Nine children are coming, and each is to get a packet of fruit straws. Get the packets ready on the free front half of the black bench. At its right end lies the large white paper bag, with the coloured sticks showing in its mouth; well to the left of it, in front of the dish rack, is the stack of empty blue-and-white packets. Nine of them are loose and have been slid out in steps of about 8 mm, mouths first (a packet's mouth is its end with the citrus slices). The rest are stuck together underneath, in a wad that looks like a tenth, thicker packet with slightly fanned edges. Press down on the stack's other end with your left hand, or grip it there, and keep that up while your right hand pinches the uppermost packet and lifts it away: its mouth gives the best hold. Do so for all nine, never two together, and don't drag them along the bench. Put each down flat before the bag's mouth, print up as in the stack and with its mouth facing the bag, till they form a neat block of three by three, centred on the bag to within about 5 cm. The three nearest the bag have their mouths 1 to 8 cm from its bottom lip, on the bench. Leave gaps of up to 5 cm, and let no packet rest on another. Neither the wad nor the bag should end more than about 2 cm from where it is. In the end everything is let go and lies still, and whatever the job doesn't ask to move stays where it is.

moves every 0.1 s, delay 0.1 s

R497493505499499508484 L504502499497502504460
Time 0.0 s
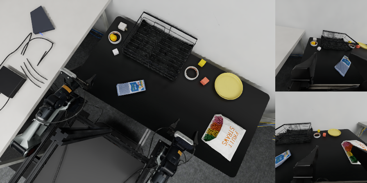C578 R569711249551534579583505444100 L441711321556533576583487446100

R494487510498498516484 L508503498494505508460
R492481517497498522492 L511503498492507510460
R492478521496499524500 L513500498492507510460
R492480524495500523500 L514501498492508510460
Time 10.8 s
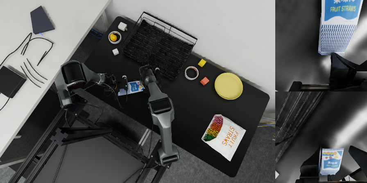C578 R520759314504600498516497401085 L473766305509600502516501401000

L496497499
L497497499
L497497499
L497497500
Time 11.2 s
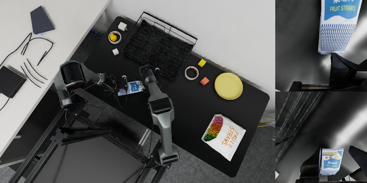C578 R520759314504600498516497401085 L473766305509600502516500401000

L498498500
hold
hold
hold
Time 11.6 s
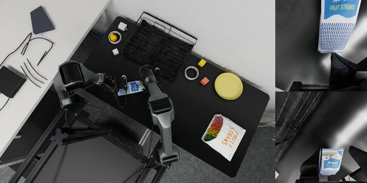C578 R520759314504600498516497401085 L472765305508600502516500401000

L499501500
L498502500
L498503500
L499504500
L500504500
L502504501
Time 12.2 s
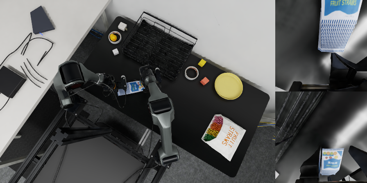C578 R520759314504600498516497401085 L471766305507600501516500401000

L502504501
L502504501
L503504501
L503504501
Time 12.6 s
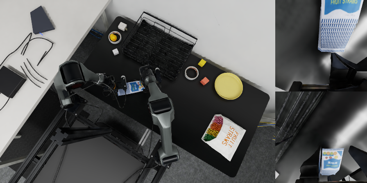C578 R520759314504600498516497401085 L471766305507600501516500401000

L502504500
L502503500
hold
hold
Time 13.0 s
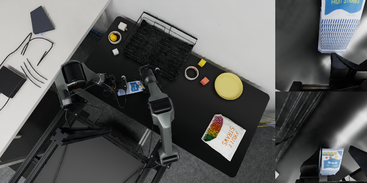C578 R520759314504600498516497401085 L471767305507600501516500401000

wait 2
R499504500
R498506500501500500500 L501500500
R497509500 L502500501
R496509501502500500500 L502500501
R497510500 L502501501
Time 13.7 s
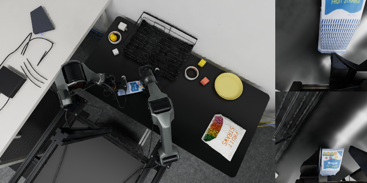C578 R520761314504600498516497401085 L471767305507600501516500401000

R499511499 L502501500
R500509499 L502501500
R501507499 L502502501
R501505499 L502502501
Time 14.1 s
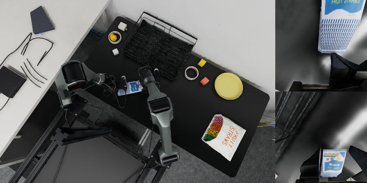C578 R519762315504600499516498401085 L471767305507600501516500401000

R500504499 L502502501
R501504499 L502502501
R501504499 L502502501
R500503499 L502502500
L502502500
L502502501
